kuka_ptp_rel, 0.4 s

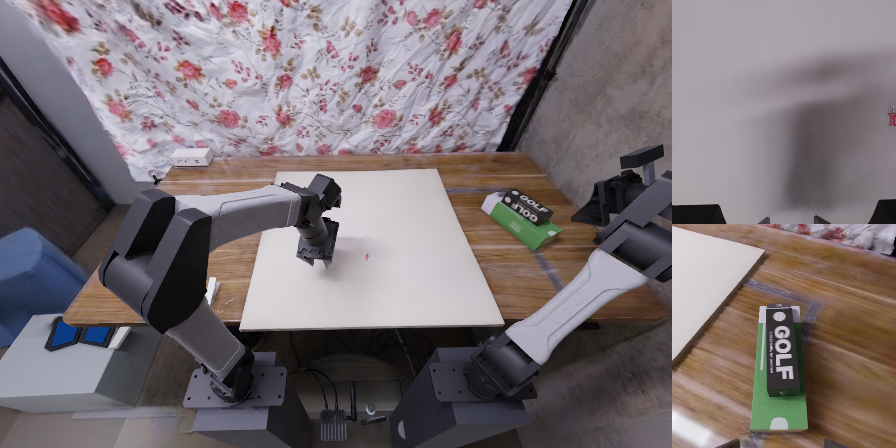R joints -59 127 123 -77 -51 -78, 324 -583 151, 71 32 -62, 40 -91 0, 67. L joints -32 89 60 -40 -4 -19, 258 83 64, 33 -12 -94, -23 -97 5, 36. Camera -149 37 634, 69 0 -72, -2 -100 -2

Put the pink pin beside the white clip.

R: PTP_REL {A1 0.07, A2 -0.49, A3 -0.36, A4 0.20, A5 0.03, A6 0.15}
R: GRIP(68.0)
L: PTP_REL {A1 -8.60, A2 15.58, A3 18.66, A4 -2.94, A5 -2.54, A6 -6.03}
L: GRIP(35.8)
